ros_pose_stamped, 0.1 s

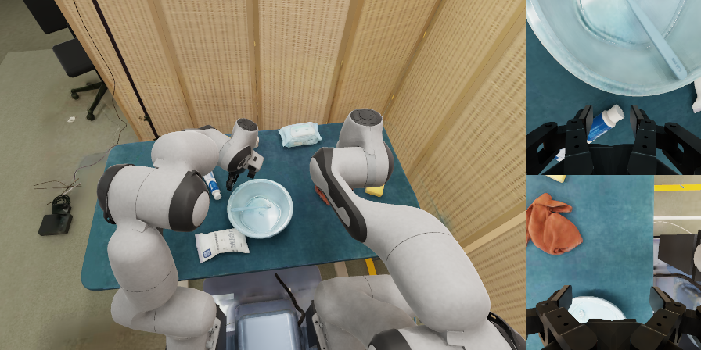R 338 -246 321, 3 -1 -100, -100 0 -3, 85. L 498 115 123, -6 25 -97, -94 31 14, 42. Camera -134 0 1126, 55 -1 -83, -4 -100 -1
right_pose: {position: {x: 0.3381, y: -0.2462, z: 0.3211}, orientation: {x: -0.708, y: 0.706, z: -0.012, w: 0.006}}
right_gripper: {position: 0.0849}
left_pose: {position: {x: 0.4980, y: 0.1146, z: 0.1227}, orientation: {x: -0.576, y: 0.807, z: 0.120, w: 0.047}}
left_gripper: {position: 0.0421}

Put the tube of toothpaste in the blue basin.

left_pose: {position: {x: 0.5013, y: 0.1367, z: 0.1230}, orientation: {x: -0.480, y: 0.873, z: 0.082, w: 0.020}}
left_gripper: {position: 0.0459}
